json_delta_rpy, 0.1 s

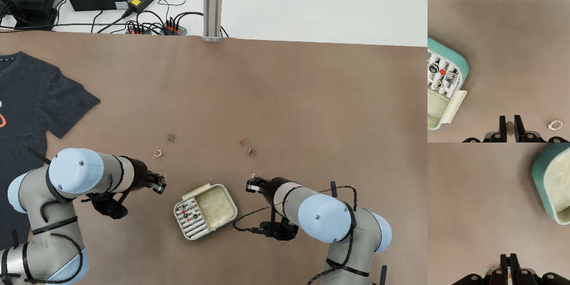R 435 -164 77, 46 25 -85, -1 96 28, 8. L 431 109 86, 22 -30 -93, 52 84 -15, 13. Camera 211 -28 844, 40 -1 -92, 3 -100 3

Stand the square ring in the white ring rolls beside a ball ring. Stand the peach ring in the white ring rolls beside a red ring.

{"right": {"position": {"x": -2.5, "y": 1.3, "z": 1.3}, "rotation": {"roll": 2.1, "pitch": 1.0, "yaw": -3.4}, "grip": 0.00}, "left": {"position": {"x": -2.7, "y": -2.3, "z": 1.4}, "rotation": {"roll": -0.3, "pitch": 1.3, "yaw": 2.4}, "grip": 0.00}}
